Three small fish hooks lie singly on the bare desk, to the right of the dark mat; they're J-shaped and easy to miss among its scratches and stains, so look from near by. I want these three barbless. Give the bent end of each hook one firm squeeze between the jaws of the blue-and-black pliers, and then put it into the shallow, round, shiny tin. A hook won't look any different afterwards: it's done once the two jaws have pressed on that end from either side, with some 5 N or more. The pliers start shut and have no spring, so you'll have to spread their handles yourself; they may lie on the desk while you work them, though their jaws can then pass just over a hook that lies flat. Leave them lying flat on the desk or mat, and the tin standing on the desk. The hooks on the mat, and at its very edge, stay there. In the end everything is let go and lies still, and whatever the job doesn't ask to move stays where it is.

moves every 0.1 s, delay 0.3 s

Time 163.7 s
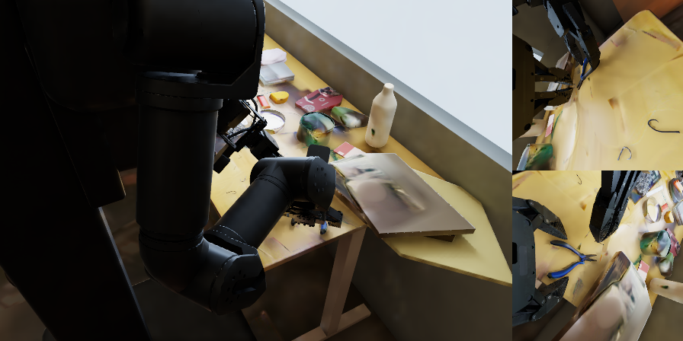C543 R539701416513587548596500473091e483616325 L535686434570569480495532595007e444597505

L512508502510509490494
Re506499496 L508506500507506493494
Re507499495 L505504500505503496494
L502502499502501498494
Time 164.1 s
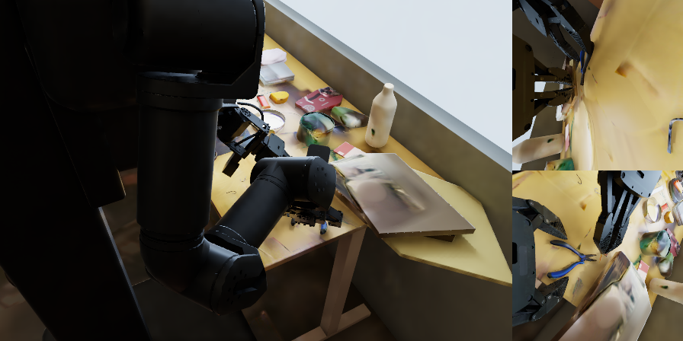C543 R539701417513587548596500473091e483616325 L543688436579557478519512597007e448599503

Le496503498
hold
hold
hold
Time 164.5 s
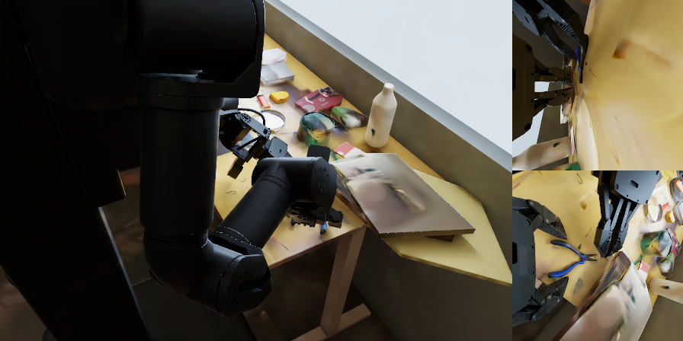C543 R539701416513587547596500473091e484616324 L545689435581554477524505597007e449600501

hold
hold
hold
hold
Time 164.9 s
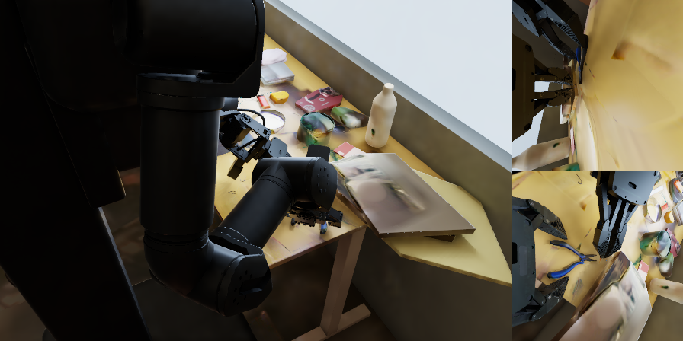C543 R539701417513587548596500473091e485616324 L545690435581554477523505597007e448600501

hold
L500501499
L500501498
L500502496
L500502495
L500502496
L500502497
L500502497
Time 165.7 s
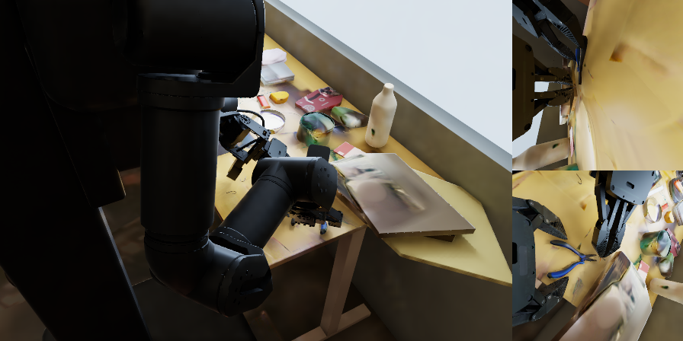C543 R539701417513587548596500473091e485616324 L544690434581554477524506597007e448601500

L500502496
L500502497
L500503499
L500504500
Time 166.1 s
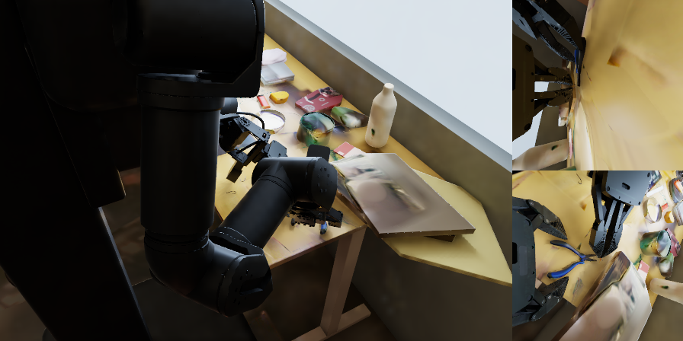C543 R539701417513587548596500473091e485616324 L544691433581554477524505597007e449602499

L500504499
L500502498
L500502499
L500502499
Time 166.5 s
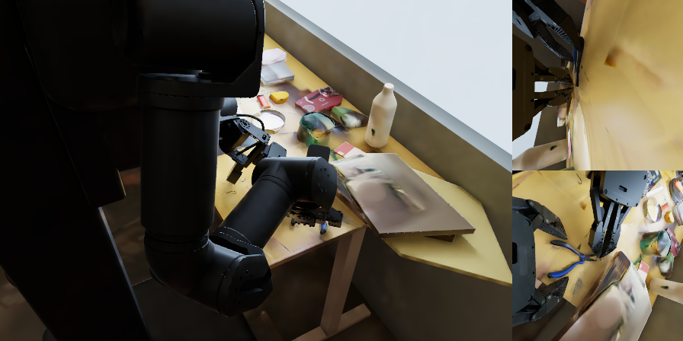C543 R539701417513587548596500473091e485616324 L544692433581554478523505597007e449602499

L500502499
L501501498
L501501498
L501501499
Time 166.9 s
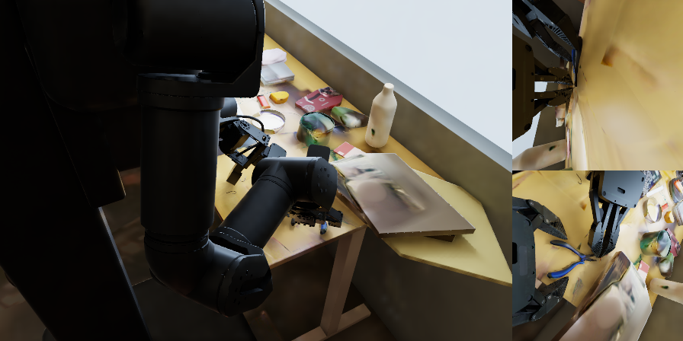C543 R539701417513587548596500473091e485616324 L544693433581554478523505597007e449603498

L500502499
L500502499
L500500500
hold
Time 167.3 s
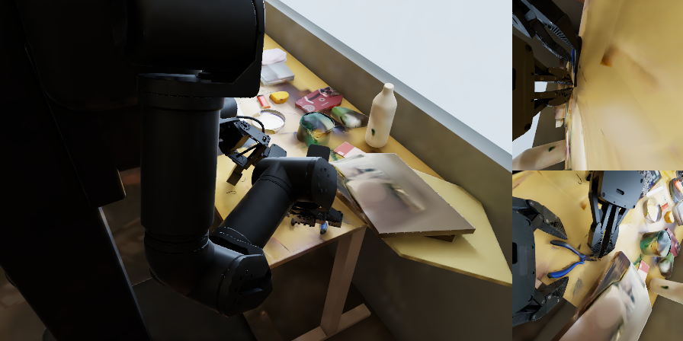C543 R539701417513587548596500473091e485616324 L544693433581554477524505597007e449603498

hold
hold
hold
R500499500500500499494
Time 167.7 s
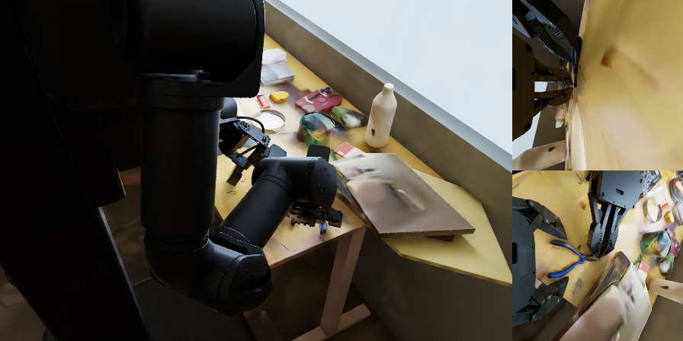C543 R539701417513587548596500473091e485616324 L544693433581554477524505597007e449603498

R500499500500500499494
R499498498500500500494
R500496497500500500488
R500495497500500500488
R500495497500500500488
R499497496500500500488
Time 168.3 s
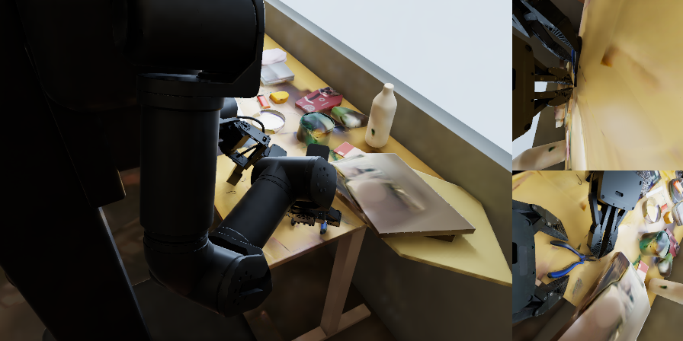C543 R539700417514587548596500473085e485615324 L544693433581554477524505597007e449603498

R500497496500500500488
R500498497499500500488e504498495
R501498497499501500488
R502499498500500499488
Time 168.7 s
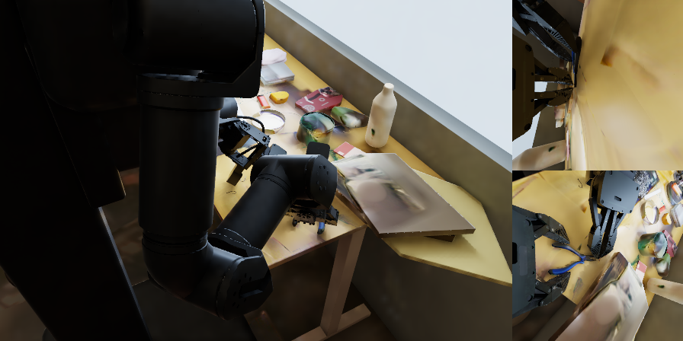C543 R538698416513587548596500474071e485615323 L544693433581554477524505597007e449603498

R502500499500500499488
R502500499500501499488
R502500499500501500494
R502500499500501500494
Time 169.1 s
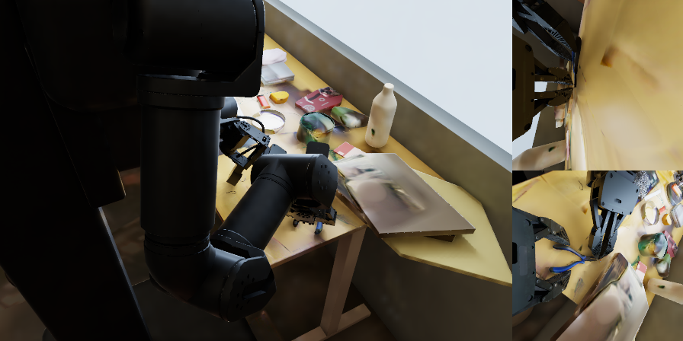C543 R538698415513587548596500474066e485615322 L544693433581554477524505597007e449603498

R502500499500500500494
R502500499500500499504
R502500499
R502500499
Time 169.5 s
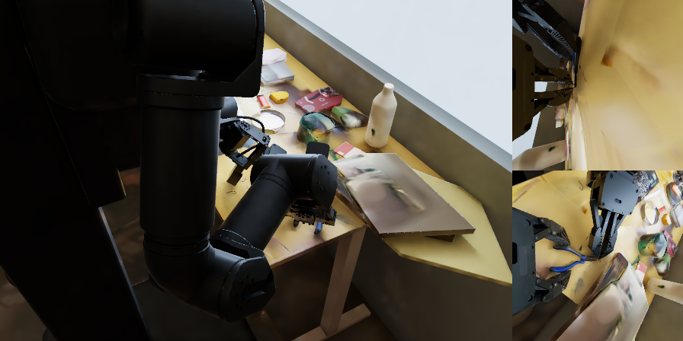C543 R538698415513587548596500473065e485615322 L544693433581554477524505597007e449603498

R502500499
R502500499
R501501500500502500514
R501501501499504500511
R499500503500503500509 L501497503
R495498506 L502493507
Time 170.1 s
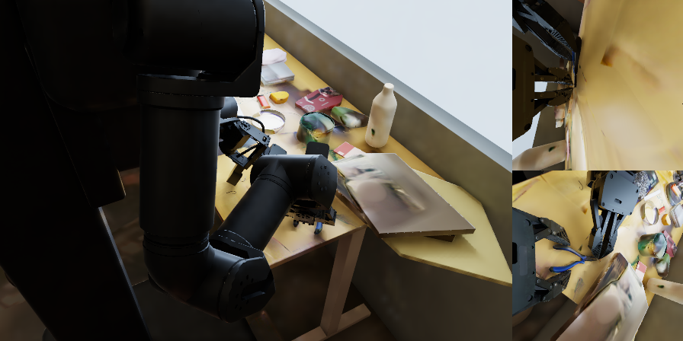C543 R538698415514587548596500473066e485615322 L544693433581554477524505597007e449603498

R495492504 L503478507500498501494
R495486503 L502465504499497502494
R495484499501500501482 L500452508499496502494
R495485494500500501482 L496447517500495503494
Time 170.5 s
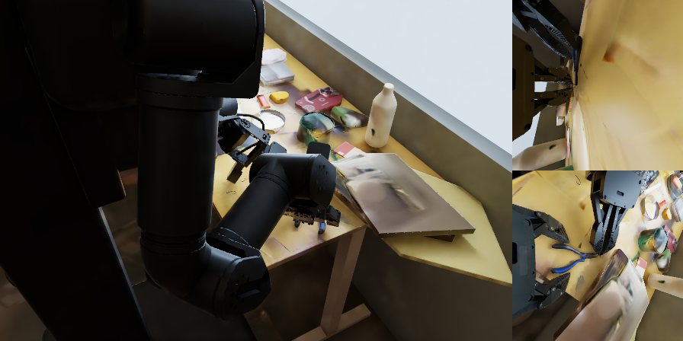C543 R539697415516587547595498470076e484615322 L544692435580555478522505597007e448601500

R494489493500499501467e502496490 L489460532499494503494
R494492495501499501476 L484476545499494502494
R493497494500499501466 L477492554500493504494
R492499495500500501476 L477495554500493504494e463477514
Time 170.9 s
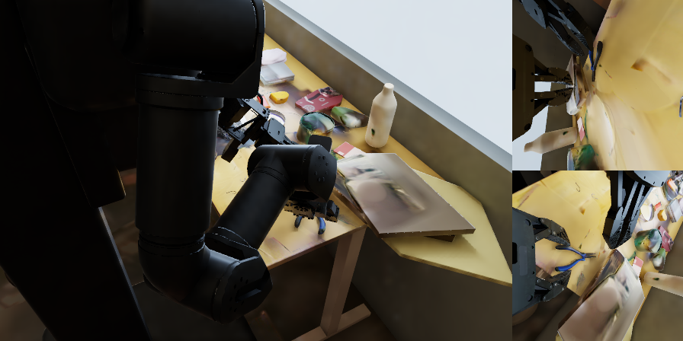C543 R539692413517587547595499469060e484614321 L542676441578560484515507599007e444592509

R493501498501500502471 L477496554500493503494e463478511
R494503500501499502481 L475499554500492504494
R495506501500499501488 L474499553500492504494
R494508501 L476497553500493503494
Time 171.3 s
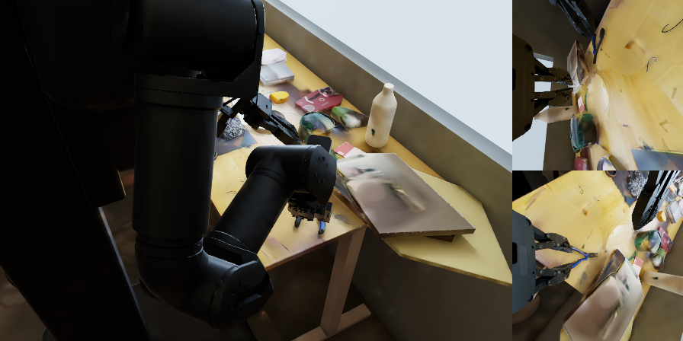C543 R538690411517587547595498469025e483613318 L533672462576564491505508600007e432581517

R494507503 L476498554500493503494
R494506503 L476498555501492503494
R494505503 L476499556501492502495
R494504504 L477499555501493502500
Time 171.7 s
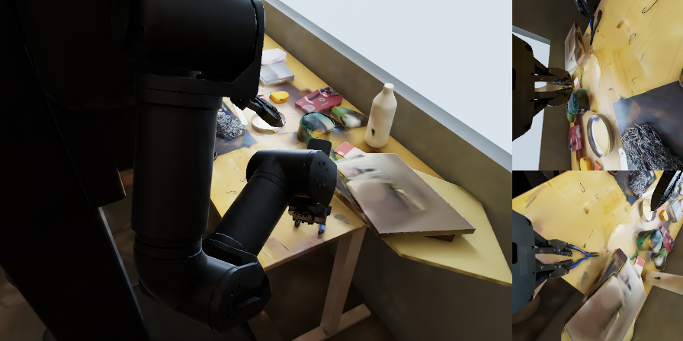C543 R539692410517587546595498469008e483613318 L522673484572569499494508599006e420571520

R493502504 L481518546502492503500
R500500500500500500500 L500500500500500500500
L500500500500500500500
L502498510
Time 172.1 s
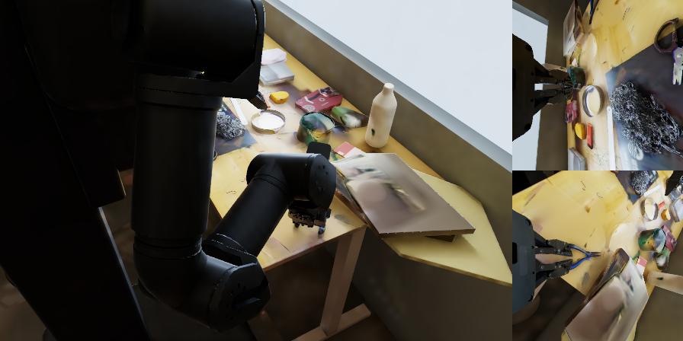C543 R539694410517587546595498469008e483613318 L512674506569572508482506598000e413563520

R497500502 L499501511
R497500502
R497500502 L501499499
R497500502 L502499497500501501514
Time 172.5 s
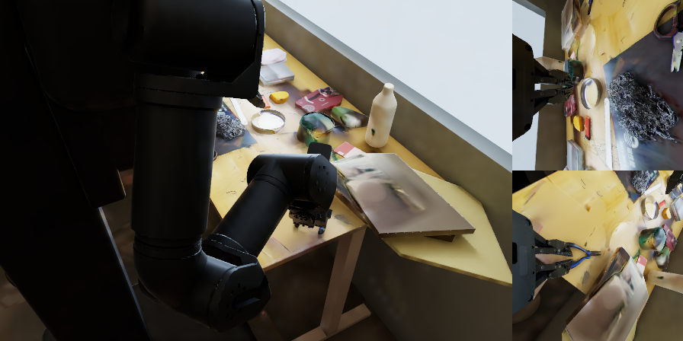C543 R539694409517587546595497469008e483613318 L511675509568572510480505598000e413563520

R497500502 L504500496501502504513
R498500501 L509500493502504508511
L514500490502505511505
L519500487502508516500
L523502485503510519500
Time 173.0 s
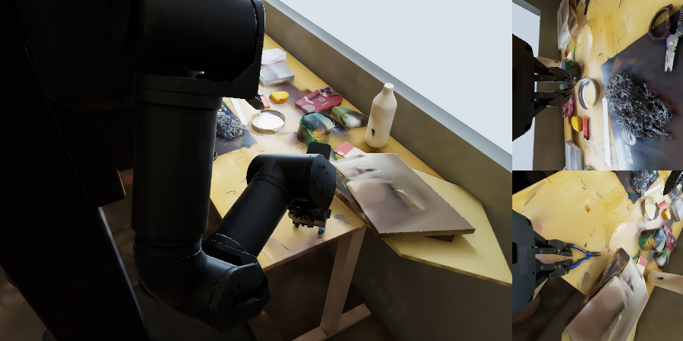C543 R539694410517587546595498469008e483613318 L511677508564576510482503598010e415564521

L528502486503511519500
L525506486501512520500
L523509489501512520500
L522510490500511520500
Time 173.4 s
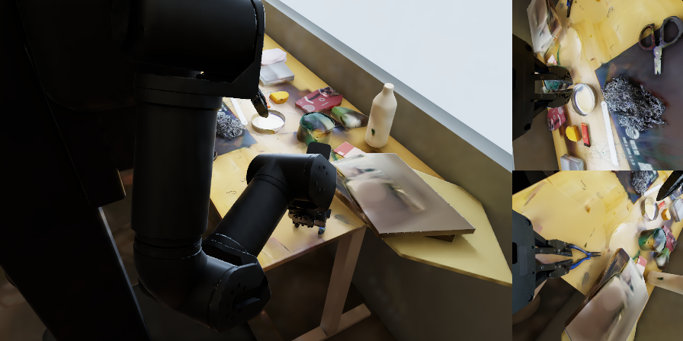C543 R539694410517587546595498469008e483613318 L514681502541591506494497600012e427567522

L518509491499509516500
L515508495500508513500
L508506499500505509500
L507503498500503505500e519505489
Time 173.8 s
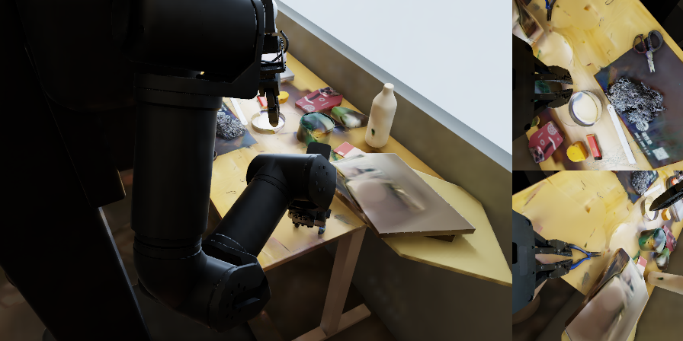C543 R539694410517587546595498469008e483613318 L520685497512599500511498599012e453573518

L502501501e507504495
L502500497
hold
hold
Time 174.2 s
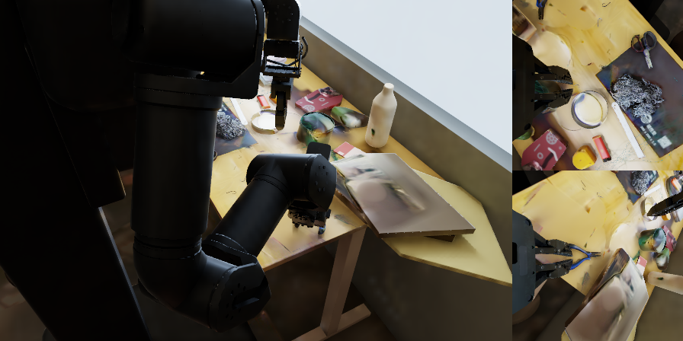C543 R539694410517587546595498469008e483613318 L523688496500600500518500598012e466575513

L501501500
L501502500
L500505500
L499508499
L499511500500501500500
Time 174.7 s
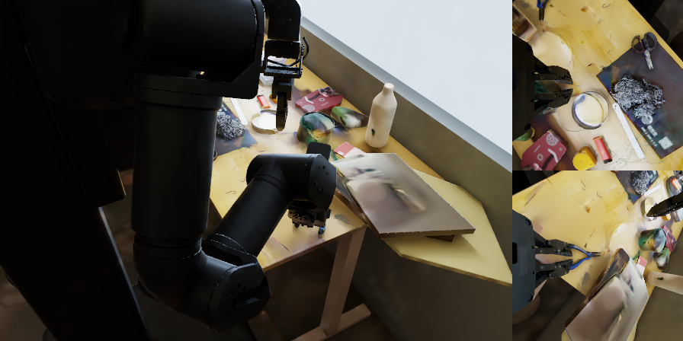C543 R539694410517587546595498469008e483613318 L523688496500600500518500598012e467575512

L499513500
L499511500
L499509499
L500506499
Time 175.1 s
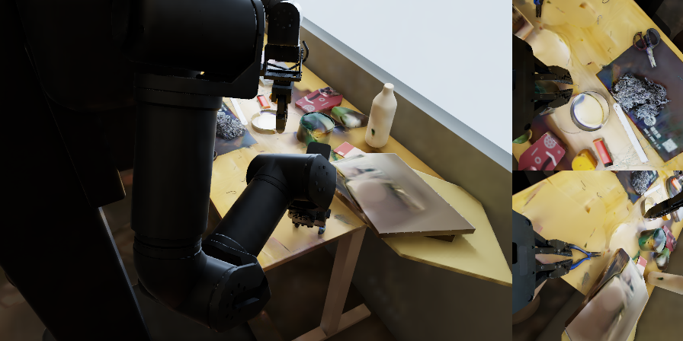C543 R539694410517587546595498469008e483613318 L523691496501600500519500598012e467576511

L499505499
L500503500
hold
hold
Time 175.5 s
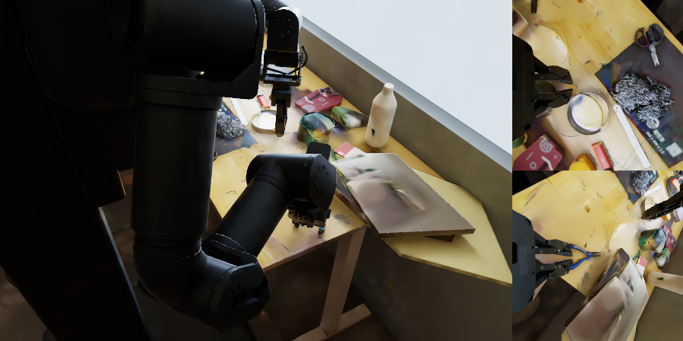C543 R539694410517587546595498469008e483613318 L523694496500600500519500598012e468578511

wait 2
L500502500
L500503500
L499504500
L499504499
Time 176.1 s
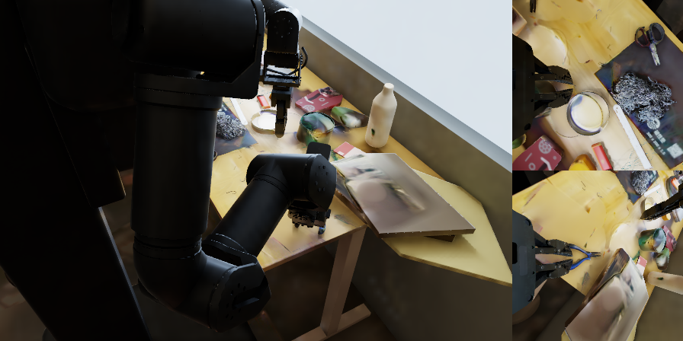C543 R539694410517587546595498469008e483613318 L523695496500600500519500598012e468578510

L499504499
L500504500
L500504500
L500502500500501500487
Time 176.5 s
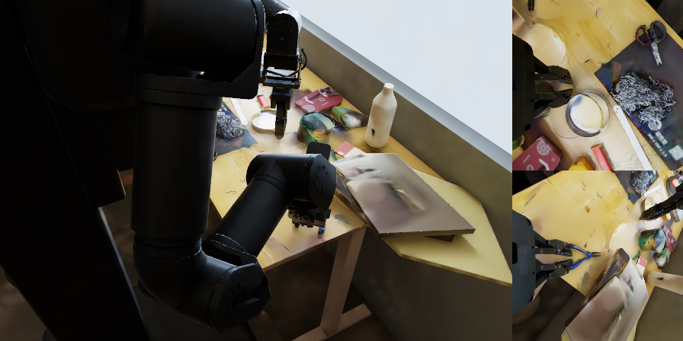C543 R539694410517587546595498469008e483613318 L523696496500600500519500598013e468578510

L500500500500501500487
L500501498500500500492
L499500498500500500493
L499500498500500500493
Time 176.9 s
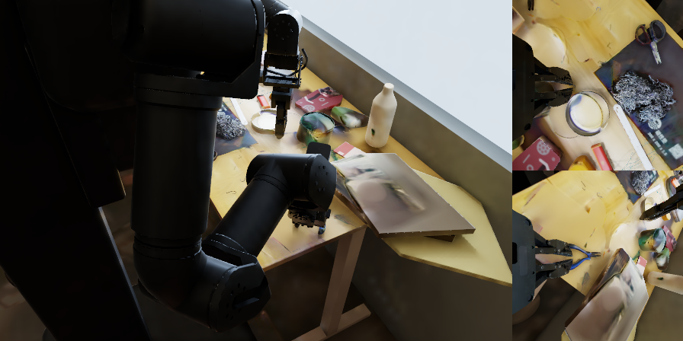C543 R539694410517587546595498469008e483613318 L523696496500600500519500598008e468578510

L499500498500500500493
hold
L499501500
hold
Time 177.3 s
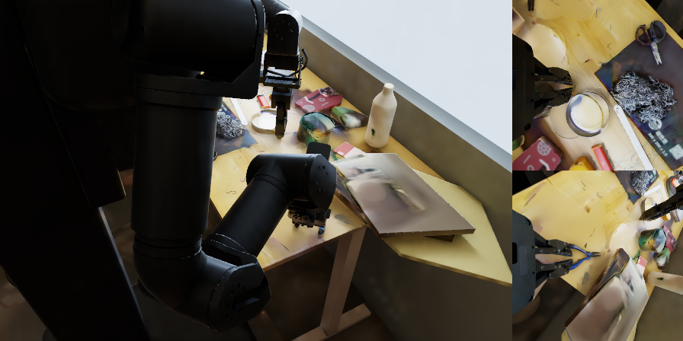C543 R539694410517587546595498469008e483613318 L523696496500600500519500598008e468578510

L499502500
L500500500
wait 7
L500495500
L500490500
L502476502500499500493
L503465503501498499493
L500461519501496498493
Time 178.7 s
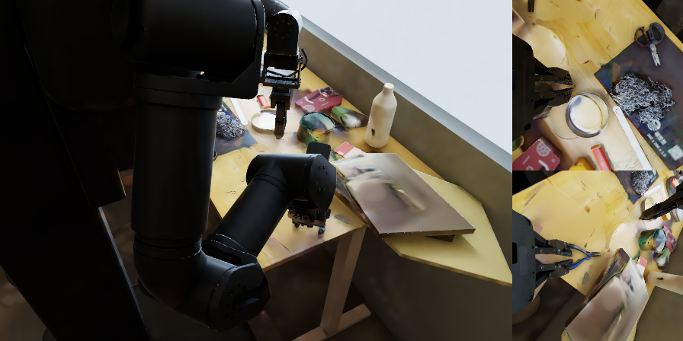C543 R539694410517587546595498469008e483613318 L522695495500600499519501598008e467578510

L494462532500495499493
L491488542501494500493
L492514541501494499493
L491531526501495500493
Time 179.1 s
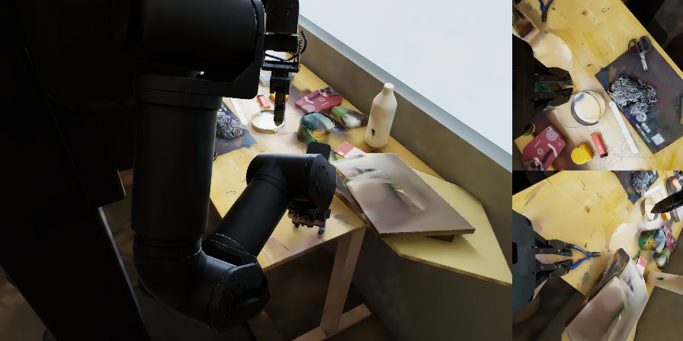C543 R539694410517587546595498469008e483613318 L521683499499600499515501599008e464573514

L493535510500496501493
L498526499
L498516500
L500507501501499500514
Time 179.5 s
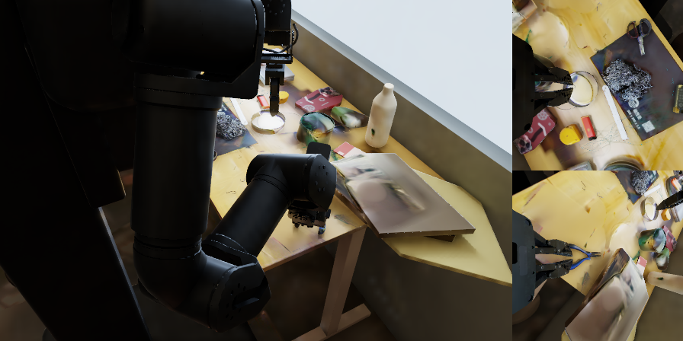C543 R539694410517587546595498469008e483613318 L518688512501600500507500600008e460572516

L500502500500499500508
L501500500500500500506
L502499500
L502499501
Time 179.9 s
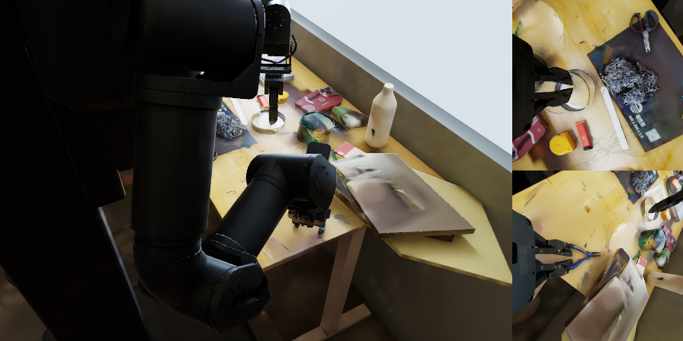C543 R539694410517587546595498469008e483613318 L517694512500600500506500600011e462576514

L502499501
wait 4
R497500503501495501500 L500494500
R495500506501490503500 L500487500500498500500
R500502501500493501512 L498475493500491500500
R503502499500498499512 L496466487500486499500
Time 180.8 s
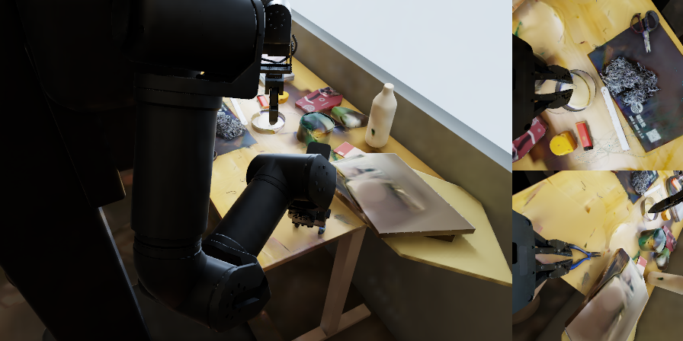C543 R538694410516587547596499470008e483613318 L518694512500600500506500600015e462575514

R500502498499499500517 L488475465499481499500
R499503498499500501512 L479488447499477500500
R499503498499500501515 L472500435498476501500
R498504498499500500510 L471503434498477501500
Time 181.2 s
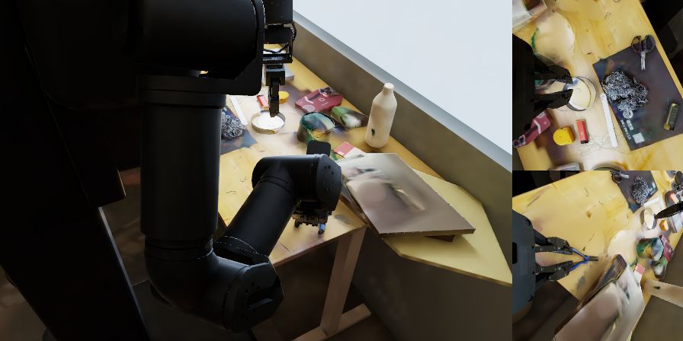C543 R538694412511586549597500478018e487612316 L517683507500600501490499600015e456574517

R498504499499500501512 L470503432498477501500e467524492
R497504499500500501508 L470502430498476501500e470528487
R496503499500500501505 L469503429498476501500
R495502499 L470503430498477501500
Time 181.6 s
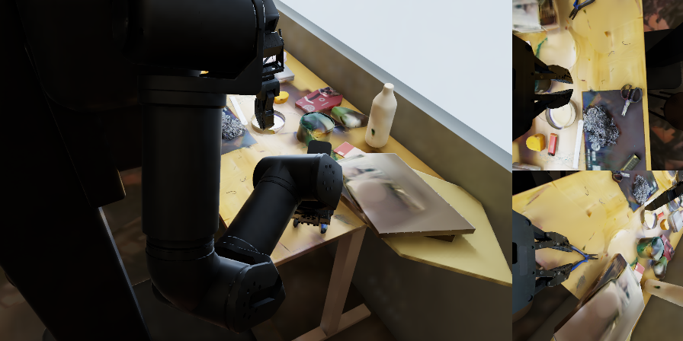C543 R538694412512586549597500478033e487612317 L509681484501600502455499589015e443580517

R495499499 L477514444497481500500
R495496499 L481526458497485501500
R497494500 L487524479498490502500
R499493500 L492518489499494501500
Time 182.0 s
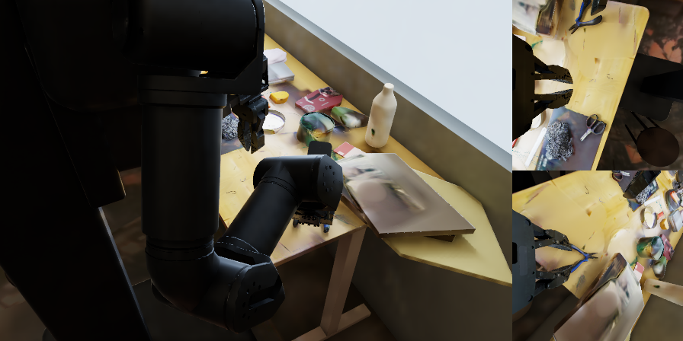C543 R538694412512586549597499477038e487612316 L500682460501600502427500568015e435591511

R501495500 L497509499500496500500
R502497500 L496504497
R502499500 L498501499
R502499500
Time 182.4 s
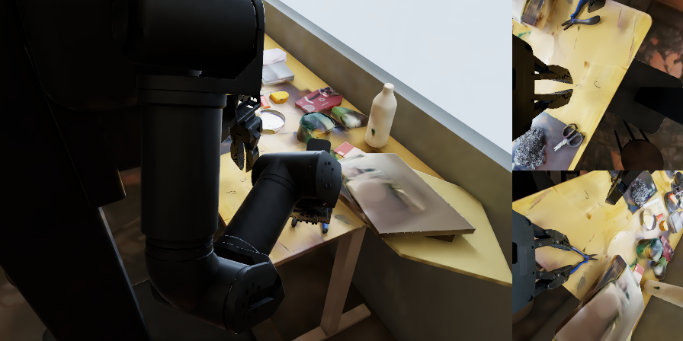C543 R537692412510587549597501478038e487612316 L497690452501600501418500558015e434598505

R502498500
R503498500
R502499500
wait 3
L500501499
L500502499500498500500
L500505499500494500500
L500507498500492500500
L500508498500493500500
L501508498500494500500
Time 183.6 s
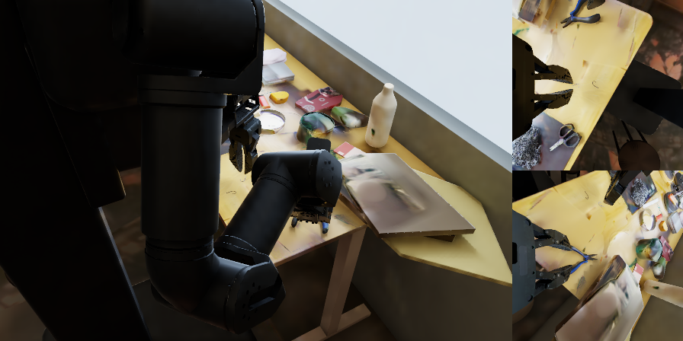C543 R537692412511587549597501478038e487612316 L496691452500600500416500555015e433598504

L501506499500497500500
L501503499
hold
hold
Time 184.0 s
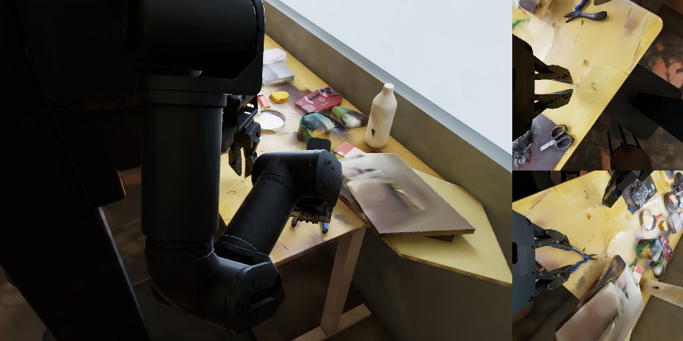C543 R537692412511587549597501478038e487612316 L496694452500600500412500547015e432600502

L502500499
hold
hold
L501502500
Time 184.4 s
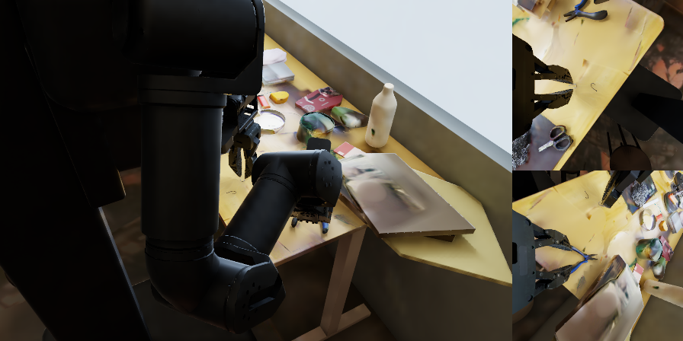C543 R537692412511587549597501478038e487612316 L496695452500600500411500547015e432601502

L501503500
L500504500
L500504499
L499504499
L499504499
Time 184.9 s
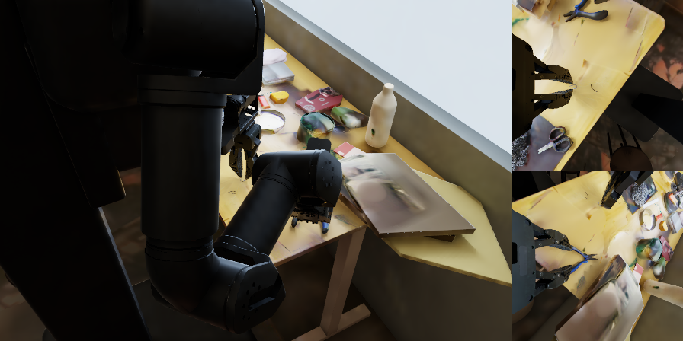C543 R537692412511587549597501478038e487612316 L496696452500600500411500547015e433601502

L498503499
L498503499500500500483
L498502500500500500483
L497501500500500500488
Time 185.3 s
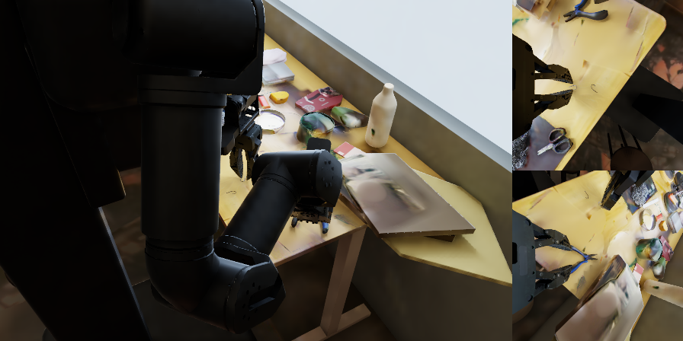C543 R537692412511587549597501478038e487612316 L497696451500600500412500547017e433601501

L496500500
L497500500
L497500500
L498500501
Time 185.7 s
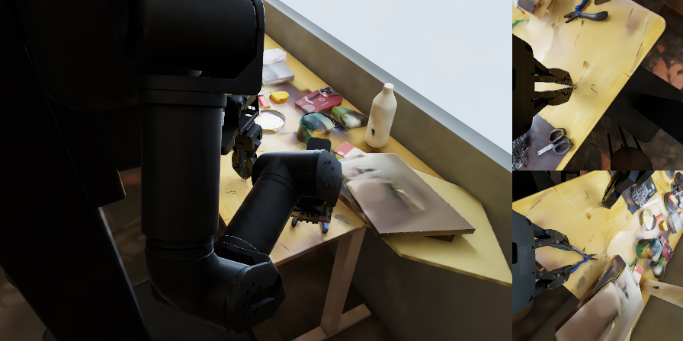C543 R537692412511587549597501478038e487612316 L497696451501600500412501547005e433601501

L498502501
L498504501
L498504500
L500500500
hold
L499499500
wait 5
R502500501500495500516 L500497501
R504501503500491500516 L500493500
R504504505499494500530 L502488500500502498496
R502506508499498500523 L505486500499503496496
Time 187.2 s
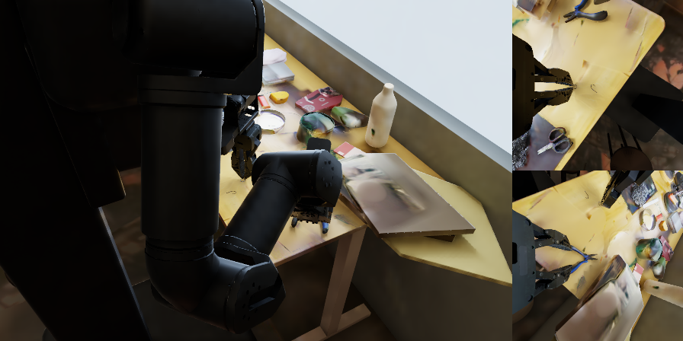C543 R537692412510587549598501479040e488612316 L497695451500600500412500547005e433601502

R499510512500499501534 L509486499499506493496
R498513513500500501525 L512486497500509491496
R498510509500500500516 L513489496500510490496
R497505506501500500507 L515491495499509490496
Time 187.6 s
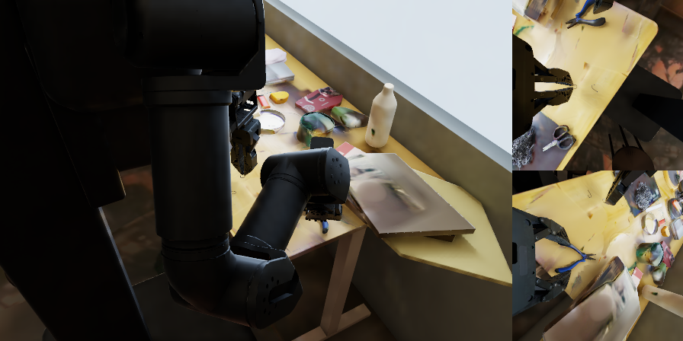C543 R539693414507587549599500485070e493612317 L497691451504600499413504550005e432599504

R497506502 L515494496500509491496
R497507501 L517496495501510490496
R497508500 L517498494501510490496
R497507501 L516500495501509491496
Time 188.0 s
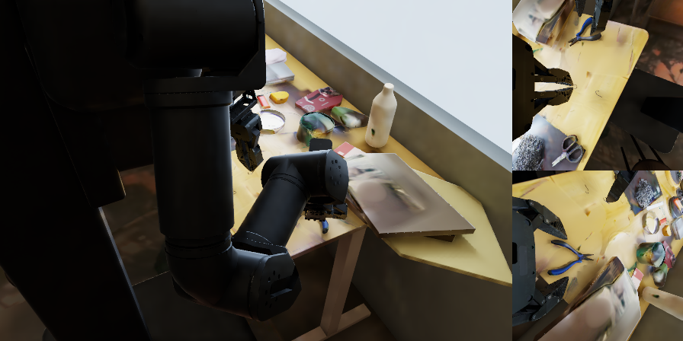C543 R539696417508587550599500485091e493613320 L503686449518598497422516561005e430597506

R497506501 L516501496502509491496
R497506501 L516501496502509491496
R497505502 L516501494502509491496
R497504502 L517500494502508490496
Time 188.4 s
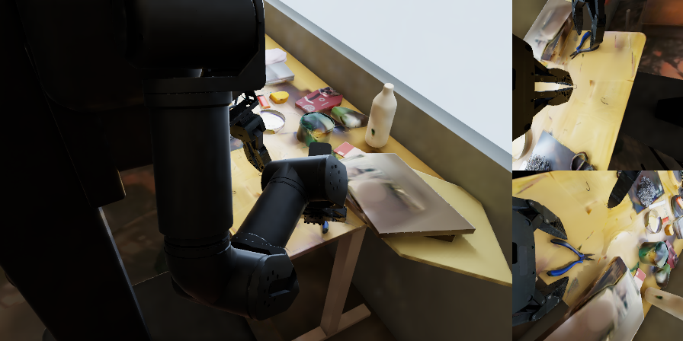C543 R539699417508587549599500485091e493614320 L510685447531595495434525571005e431596507

R497502502 L516500493503508490496
R496502501 L516501493503509490496
R496501502 L516501492503509491496
R496501501 L516501494504508491496
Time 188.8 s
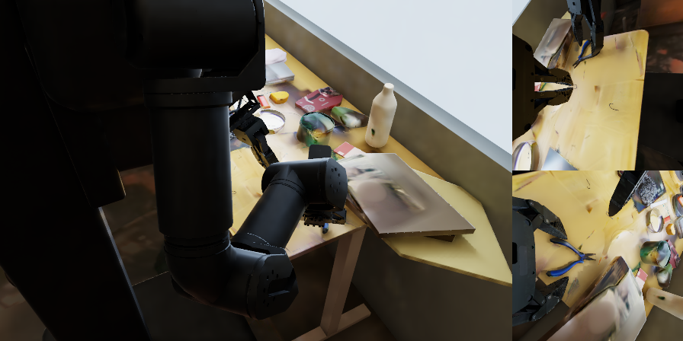C543 R539700417508587549599500485091e493614320 L517685445544589494448531579005e432596506

R496501501 L517500493503508490496e500507494
R496501501 L516501493504508490496e499507494
R497501501 L515502494504507491496
R498501500 L515502492504507491496
